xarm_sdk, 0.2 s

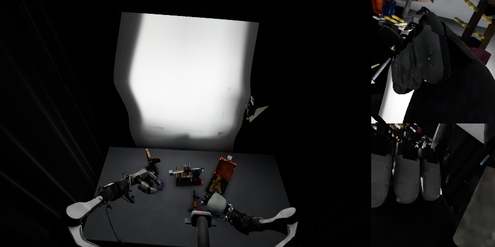R 355 -82 55, -5 62 -78, -58 -66 -49, 35, tips 31 106 75, 33 45 81, 25 75 10, 40 75 -2, 55 74 -17. L 406 189 168, -6 -99 13, 88 -11 -46, 44, tips 33 -109 71, 34 -39 74, 16 -73 11, 30 -72 -4, 44 -72 -18. Camera -44 45 1166, 68 1 -73, 5 -100 3
right.set_servo_cartesian([355.3, -82.3, 54.5, -148.1, 23.2, -27.6])
right.set_gripper_position(316)
right.move_thumb(30.6, 106.1, 75.4)
right.move_index(32.8, 44.7, 80.9)
right.move_middle(24.9, 74.8, 9.9)
right.move_ring(40.1, 74.7, -1.7)
right.move_little(55.1, 74.2, -17.4)
left.set_servo_cartesian([406.3, 189.5, 168.5, -74.5, 61.6, -169.7])
left.set_gripper_position(397)
left.move_thumb(33.4, -109.0, 71.2)
left.move_index(34.4, -38.7, 73.9)
left.move_middle(16.3, -72.8, 11.0)
left.move_ring(30.4, -72.4, -3.6)
left.move_little(44.0, -71.9, -17.7)

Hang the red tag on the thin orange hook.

right.set_servo_cartesian([345.4, -78.0, 54.0, -149.4, 35.2, -45.4])
right.set_gripper_position(383)
right.move_thumb(30.7, 105.6, 75.3)
left.set_servo_cartesian([406.2, 189.4, 168.3, -74.6, 61.6, -169.8])
left.set_gripper_position(380)
left.move_thumb(33.5, -108.6, 71.1)
left.move_index(34.5, -39.4, 73.7)
